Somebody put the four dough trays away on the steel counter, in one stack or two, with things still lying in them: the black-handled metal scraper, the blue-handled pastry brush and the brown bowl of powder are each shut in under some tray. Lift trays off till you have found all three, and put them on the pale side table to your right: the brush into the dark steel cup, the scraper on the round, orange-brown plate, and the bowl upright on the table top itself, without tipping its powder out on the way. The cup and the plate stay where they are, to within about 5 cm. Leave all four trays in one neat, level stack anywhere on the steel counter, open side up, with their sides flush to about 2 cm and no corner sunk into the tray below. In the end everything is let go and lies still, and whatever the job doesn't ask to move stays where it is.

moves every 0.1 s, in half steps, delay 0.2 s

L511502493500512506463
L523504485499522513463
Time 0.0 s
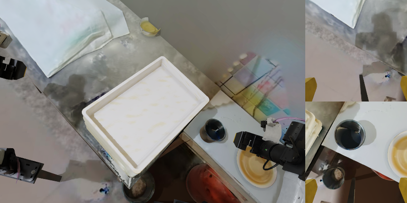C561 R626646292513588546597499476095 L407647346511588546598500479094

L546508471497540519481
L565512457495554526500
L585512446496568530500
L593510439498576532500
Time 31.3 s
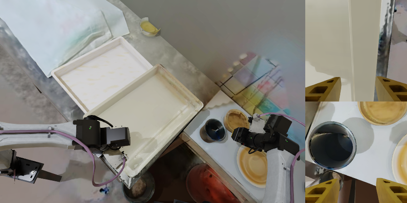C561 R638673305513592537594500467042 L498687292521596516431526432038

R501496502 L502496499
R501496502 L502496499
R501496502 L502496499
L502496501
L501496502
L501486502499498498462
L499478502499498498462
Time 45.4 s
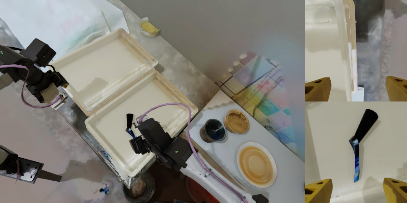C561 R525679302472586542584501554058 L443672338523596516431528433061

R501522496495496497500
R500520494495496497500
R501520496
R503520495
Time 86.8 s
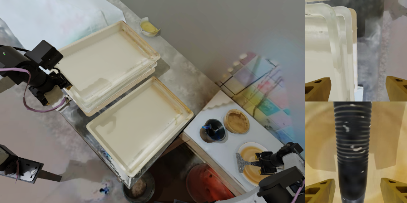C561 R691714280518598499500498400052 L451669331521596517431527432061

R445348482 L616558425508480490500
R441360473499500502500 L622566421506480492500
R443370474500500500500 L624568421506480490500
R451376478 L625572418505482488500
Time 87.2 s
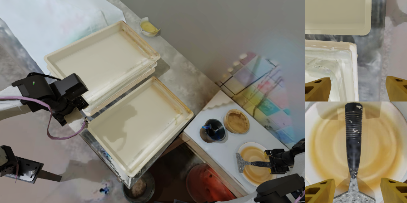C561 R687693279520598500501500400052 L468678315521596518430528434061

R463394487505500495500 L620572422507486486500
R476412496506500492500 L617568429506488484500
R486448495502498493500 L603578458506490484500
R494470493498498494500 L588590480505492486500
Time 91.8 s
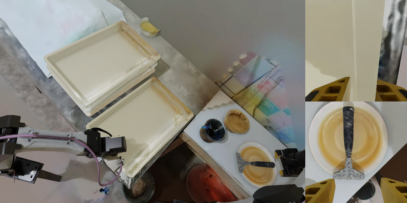C561 R683676275524597500501500400052 L497715292521596515431526432017

L538468519511498480490
L553452527517496472490
L567436534521496463490
L565404534523496461490
L564370537524496460490
L555342535523496463490
L548318533524496465490
L546298533523496461490
L549288534525496456490
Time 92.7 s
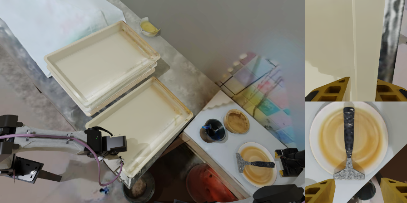C561 R683676276524597501501500400052 L496710292517598514430522432017

L549282534525494454490
L547280535527494453490
L542296534526494458490
L539312535525496464490
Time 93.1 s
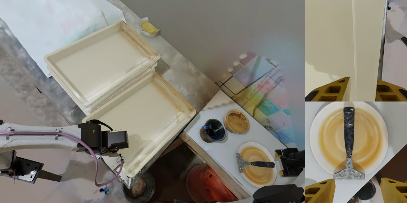C561 R683676276524597501501500400052 L496692291517598513430521432017

L532316533524496467490
L528318534524496467490
L530328544524502465490
L527338555523508461490
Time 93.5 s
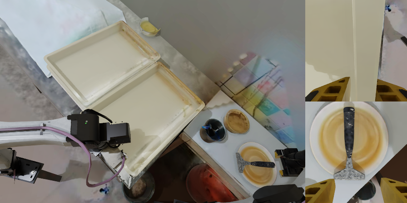C561 R683676276524597501501500400052 L496671291519597513430523432017

L512362584525512454490
L497378613527514445490
L475400637530510448490
L463398647534508449490
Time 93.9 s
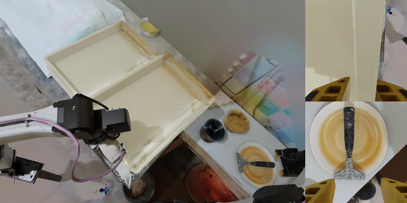C561 R683676276524597501501501400052 L494660296523597510428524435017

L466392648540510448490
L471392645544514447490
L470398641547518450490
L470402641547520452490
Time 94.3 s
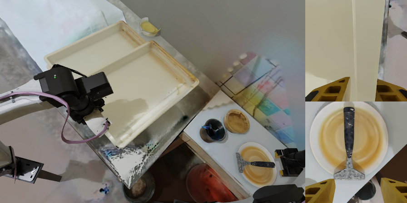C561 R683676276524597501501501400052 L479659316522597509431522432017

L470410643544520457490
L470416643543520461490
L471416645544520463490
L474416648544520463490
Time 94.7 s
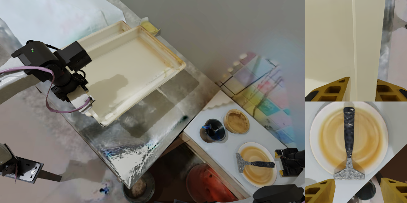C561 R683676276524597501501501400052 L464659333523597510431524431017

L485418645546518463490
L494420638550516462490
L515424616555516458490
L532426601560516455490
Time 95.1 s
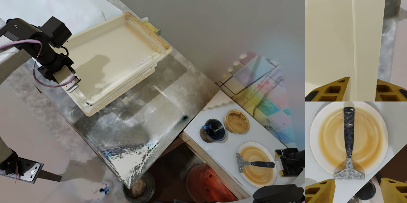C561 R683676276524597501501501400052 L451660351523597512433524430017

L550440584558518455490
L556448570555518458490
L556436553553516459490
L552422546555516458490
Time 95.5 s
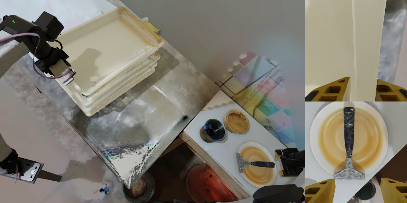C561 R683676276524597501501501400052 L447668358523597513433525430017

L549412543553514457490
L547414537549514460490
L545420537544512463490
L543426536539510467490
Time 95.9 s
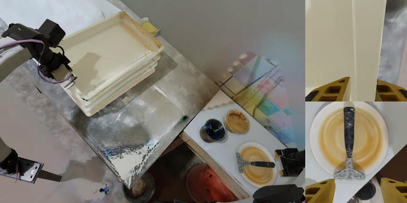C561 R683676276524597501501501400052 L447672357524596514432527432017

L532442533530508473490
L524456527524506481490
L516470521517506487490
L508484514511504493490
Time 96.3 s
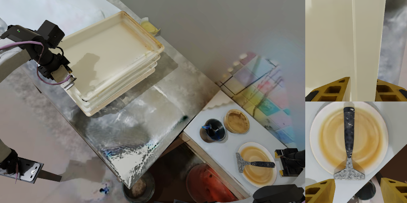C561 R683676276524597501501501400052 L447672357524596515432528432017

L503494512505502497540
L498502509499500498540
L497502505499500498537
L494506500496500501507
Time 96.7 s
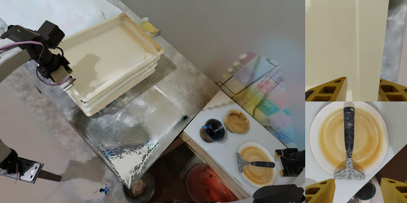C561 R683676276524597501501501400052 L447672357523596516431528433055

L495506497
L495508497
L495506497
L495506495
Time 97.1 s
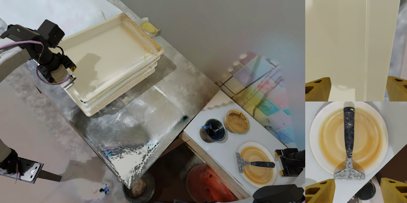C561 R683676276524597501501501400052 L447672358523596516431528433061

L495506495
L495506495
L495506495
L495506495
L495506495
L495506495
L497504497
L499504496
L499504498
L499504496
L499504496
L501504498
L501504496
L501504496
L501504496
L501504496
L501504496
L498478476493506496500
L492452455490508492500
L486430450488508495500
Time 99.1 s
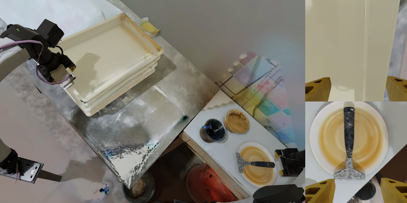C561 R683676276524597501501501400052 L446672357523596515431527433061

L481414453491506496500
L478398465503504495500
L472396474513502494500
L454426459512500499500
